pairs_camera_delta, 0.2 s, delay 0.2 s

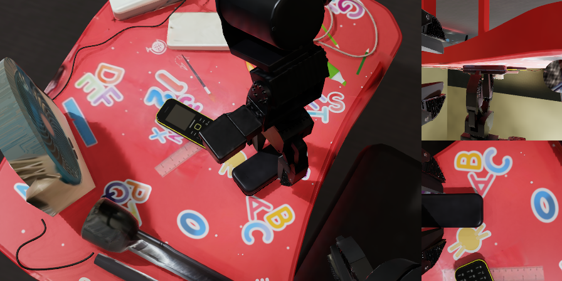R 94 33 1036, -3 47 88, -58 -72 37, 51. L 194 162 991, -40 -84 36, 0 -39 -92, 41. Camera 985, 0 -39 -92

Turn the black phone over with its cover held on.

R: position x=-3 y=+14 z=-2 rotation rx=+3.9 ry=-0.8 rz=+0.1 grip=-4 | L: position x=+0 y=+0 z=+0 rotation rx=+0.1 ry=+0.0 rz=+0.2 grip=-1
